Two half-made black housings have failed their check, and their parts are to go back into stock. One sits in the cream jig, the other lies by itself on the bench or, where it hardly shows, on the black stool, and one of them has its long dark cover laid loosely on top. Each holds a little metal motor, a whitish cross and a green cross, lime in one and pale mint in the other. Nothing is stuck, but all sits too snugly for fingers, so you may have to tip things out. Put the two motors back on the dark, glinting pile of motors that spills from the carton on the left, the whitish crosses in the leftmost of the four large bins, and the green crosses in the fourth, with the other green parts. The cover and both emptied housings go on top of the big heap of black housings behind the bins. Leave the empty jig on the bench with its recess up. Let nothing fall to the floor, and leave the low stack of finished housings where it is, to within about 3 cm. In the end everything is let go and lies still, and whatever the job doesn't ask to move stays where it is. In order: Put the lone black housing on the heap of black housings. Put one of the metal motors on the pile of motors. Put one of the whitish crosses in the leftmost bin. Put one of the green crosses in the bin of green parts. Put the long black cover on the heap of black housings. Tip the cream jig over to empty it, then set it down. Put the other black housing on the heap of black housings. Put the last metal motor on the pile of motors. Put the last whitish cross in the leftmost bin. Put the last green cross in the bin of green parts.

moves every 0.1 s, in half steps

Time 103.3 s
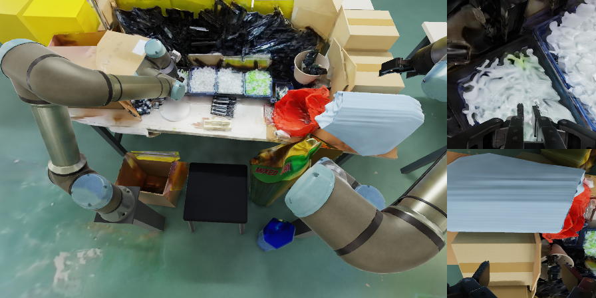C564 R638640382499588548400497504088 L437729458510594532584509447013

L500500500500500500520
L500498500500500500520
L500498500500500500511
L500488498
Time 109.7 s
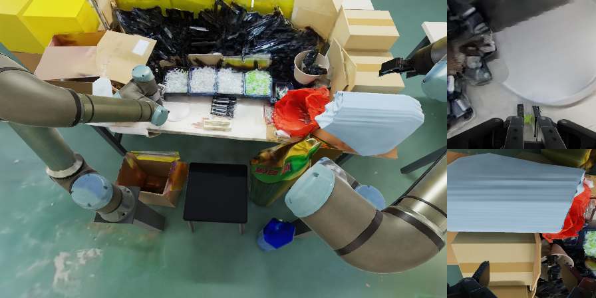C564 R638640382499588548400497504088 L417743409500600500591500458013

L508468501
L519436506
L540412514
L554418518
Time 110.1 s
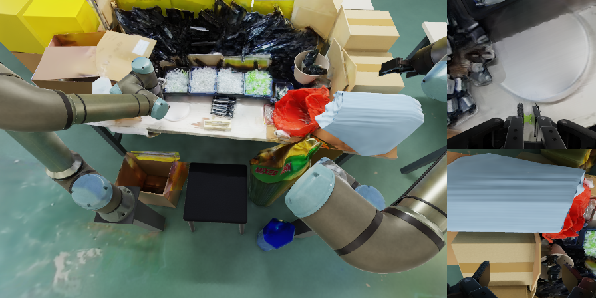C564 R638640382499588548400497504088 L421733410500600499591500458013

L563420521
L561418522
L540446514
L517476506
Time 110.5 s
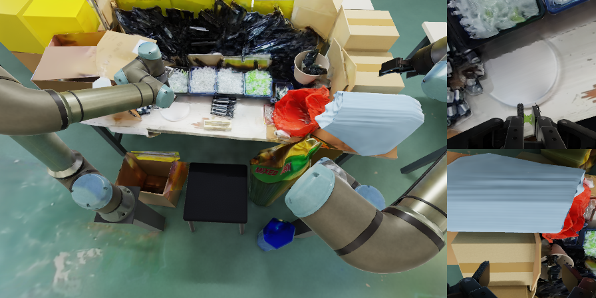C564 R638640382499588548400497504088 L430721413500600500591500458013

hold
hold
L524498518506502499490
L586496567518506496490
L679492629533510490490
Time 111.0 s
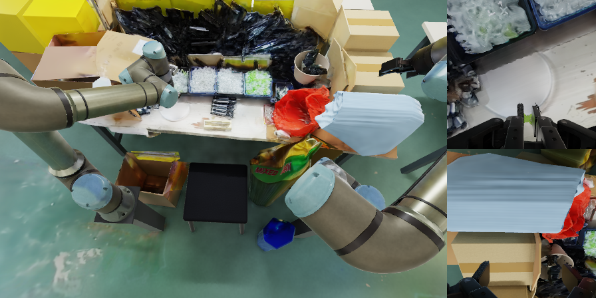C564 R638640382499588548400497504088 L439721421502600506590501456013

L768492670546514483490
L696496616533510488490
L731500606536510484490
L776502597540510478490
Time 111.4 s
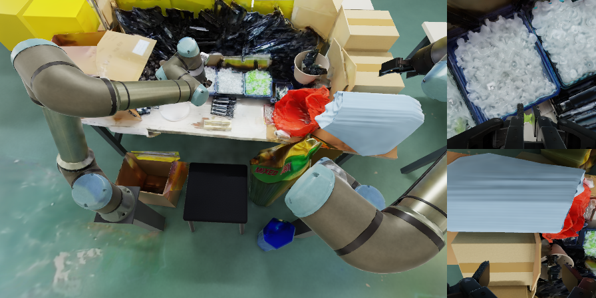C564 R638640382499588548400497504088 L481720444512595530587504450013

L750502582536508478490
L730508547532506476490
L730510525531506474490
L703508518526506479490
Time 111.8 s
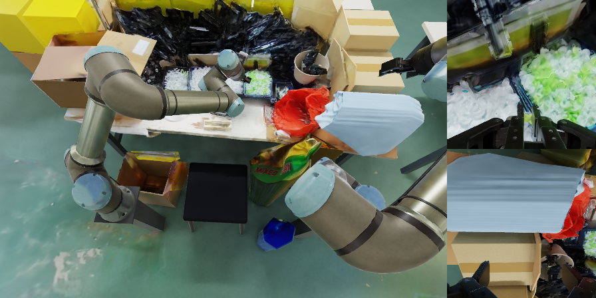C564 R638640382499588548400497504088 L528721454529583549585502447013

L645510500518504484490
L592506496511502489490
L580504495511502489490
L518502498
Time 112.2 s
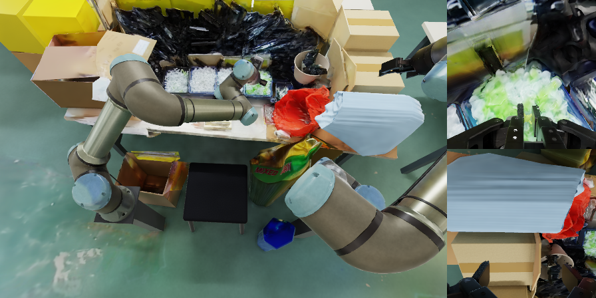C564 R638640382499588548400497504088 L544722454535577554584500446013

hold
hold
hold
L500500500500500500520
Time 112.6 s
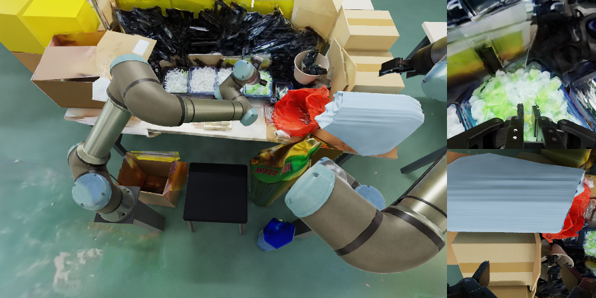C564 R638640382499588548400497504088 L544722454535576554584500446013

L500500500500500500520
L500500500500500500520
L500498498500500500511
L498488496
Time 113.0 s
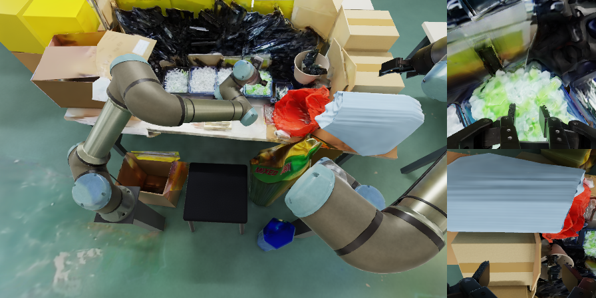C564 R638640382499588548400497504088 L544722454535576554584500446033

L495478492
L495446492
L495426490
L497410492
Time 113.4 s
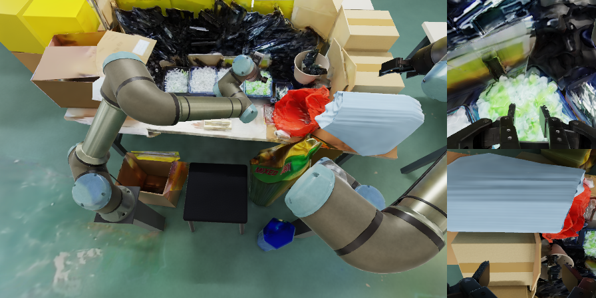C564 R638640382499588548400497504088 L543714452534577554584500446033

L499410492
L501404476500500500540
L505398455500500500540
L507392439500500500540
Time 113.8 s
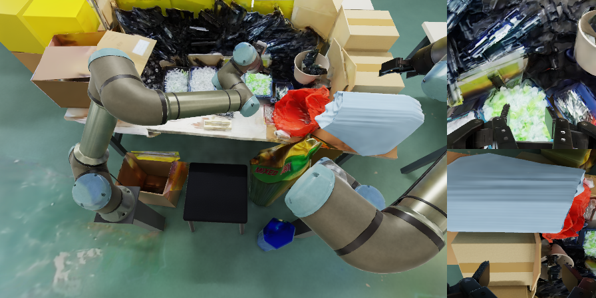C564 R638640382499588548400497504088 L543699448534577554584500446047

L505398437500500500540
L504434461500500500527
L502470484500500498514
hold
